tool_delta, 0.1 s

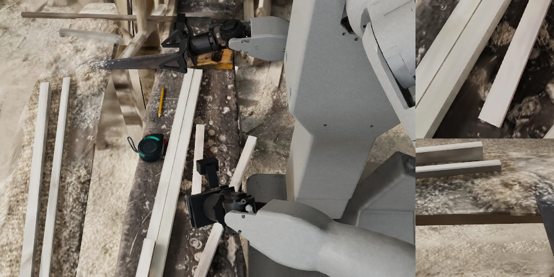R -126 882 1051, -94 33 1, 2 3 100, 89. L -18 919 577, -38 73 57, 91 16 39, 55. Camera 1024, 0 77 64, 100 0 0

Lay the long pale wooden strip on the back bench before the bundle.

R502500498 L493507500487493514501
